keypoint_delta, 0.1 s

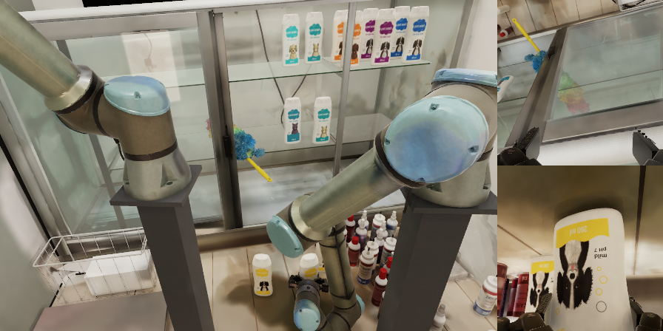R 172 954 820, 17 45 87, -98 0 19, 67. L -245 -48 978, 5 89 45, -99 -1 13, 88. Camera 1048, -3 48 87, 100 6 0

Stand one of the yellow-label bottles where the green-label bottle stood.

R499480500492499503508499500
